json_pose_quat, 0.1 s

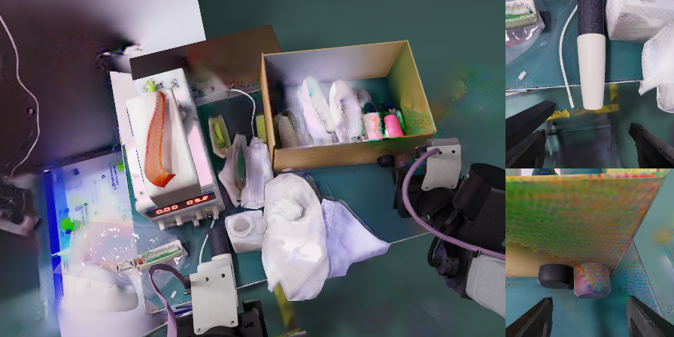R 395 -254 47, 78 12 -62, 15 -99 -1, 50. L 134 56 109, 39 11 -92, 27 -96 0, 62. Camera 149 -4 660, 36 6 -93, 7 -100 -3
{"right": {"position": [0.395, -0.254, 0.047], "rotation": [0.035, -0.897, -0.064, -0.436], "gripper": 0.050}, "left": {"position": [0.134, 0.056, 0.109], "rotation": [0.026, -0.969, -0.135, -0.204], "gripper": 0.062}}

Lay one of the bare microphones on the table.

{"right": {"position": [0.393, -0.254, 0.046], "rotation": [0.039, -0.894, -0.072, -0.440]}, "left": {"position": [0.135, 0.058, 0.108], "rotation": [0.032, -0.968, -0.133, -0.210], "gripper": 0.063}}
